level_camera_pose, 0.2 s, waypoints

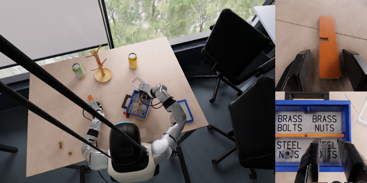R 18 936 452, -54 82 17, 31 0 95, 24. L -319 1033 438, -47 48 74, 85 1 53, 46. Camera 1041, -2 89 46, 100 2 0
R505734363446582517531500595024 L420758359453548574585501553046

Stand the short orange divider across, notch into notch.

R505733363445582517531501595023 L421759359453548574585501553046
